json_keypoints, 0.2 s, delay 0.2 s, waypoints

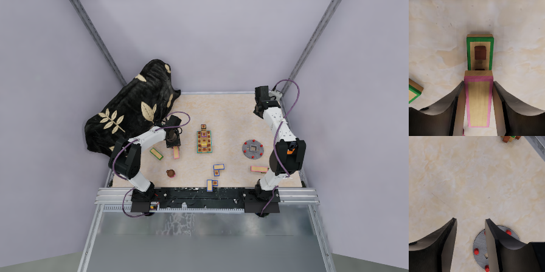R 419 -340 196, 53 -46 -71, -66 -75 -1, 36. L 289 184 49, 28 3 -96, 18 -98 2, 31. Camera -150 -21 979, 48 2 -88, 1 -100 -2
{"right": {"points": [355.8, -285.3, 282.1, 437.7, -319.2, 196.5, 400.7, -361.3, 196.1]}, "left": {"points": [254.7, 180.0, 163.7, 293.4, 158.6, 49.3, 284.1, 208.8, 48.2]}}

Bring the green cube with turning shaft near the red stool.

{"right": {"points": [393.9, -339.0, 263.1, 474.7, -396.5, 190.1, 430.6, -430.2, 188.8]}, "left": {"points": [254.5, 181.6, 162.8, 291.5, 174.4, 48.4, 287.9, 194.1, 47.7]}}
